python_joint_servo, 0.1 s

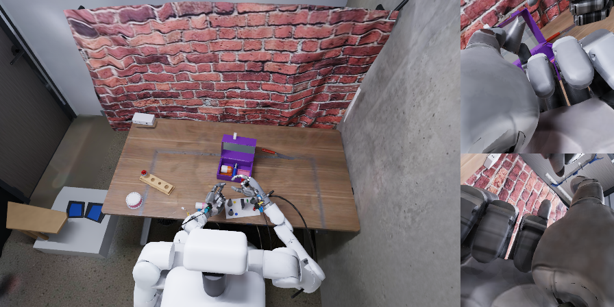R joints -60 -38 -28 -92 18 40 8, 451 -27 209, -4 100 -9, -100 -4 -1, 33, tips -62 -142 234, -57 -183 234, -28 -144 134, -8 -148 132, 10 -153 129. L joints 88 11 15 -136 -89 10 40, 448 37 190, 75 -47 46, 21 -50 -84, 17, tips -64 152 217, -65 180 218, -32 146 135, -10 144 129, 6 152 117. Camera -191 -40 1440, 56 3 -83, 8 -100 2
right.servo_j([-1.053, -0.666, -0.493, -1.601, 0.311, 0.704, 0.147])
right.gripper.move(0.033)
right.move_thumb(-0.062, -0.142, 0.234)
right.move_index(-0.057, -0.183, 0.234)
right.move_middle(-0.028, -0.144, 0.134)
right.move_ring(-0.008, -0.148, 0.132)
right.move_little(0.010, -0.153, 0.129)
left.servo_j([1.531, 0.195, 0.264, -2.365, -1.548, 0.172, 0.695])
left.gripper.move(0.017)
left.move_thumb(-0.064, 0.152, 0.217)
left.move_index(-0.065, 0.180, 0.218)
left.move_middle(-0.032, 0.146, 0.135)
left.move_ring(-0.010, 0.144, 0.129)
left.move_little(0.006, 0.152, 0.117)

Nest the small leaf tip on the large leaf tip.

right.servo_j([-1.051, -0.661, -0.497, -1.599, 0.306, 0.701, 0.146])
right.gripper.move(0.036)
right.move_thumb(-0.062, -0.143, 0.234)
left.servo_j([1.533, 0.171, 0.284, -2.374, -1.555, 0.159, 0.709])
left.gripper.move(0.000)
left.move_middle(-0.032, 0.146, 0.134)
